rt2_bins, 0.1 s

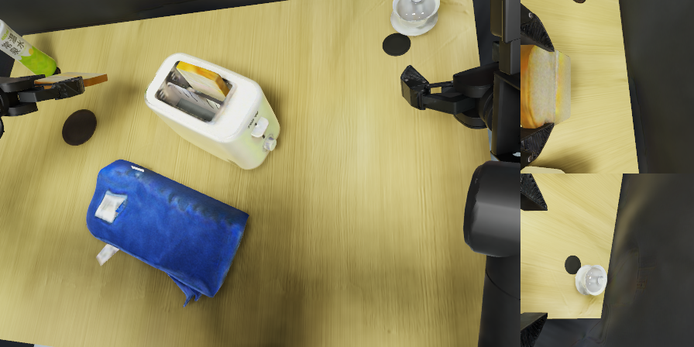R 476 -331 214, 77 21 -60, 25 -97 -2, 108. L 497 348 201, 65 -1 -76, -9 -99 -7, 82. Camera 147 -209 712, 29 26 -92, 8 -96 -25

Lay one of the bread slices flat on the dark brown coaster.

0 128 128 128 128 128 128 0 127 132 123 127 126 130 69
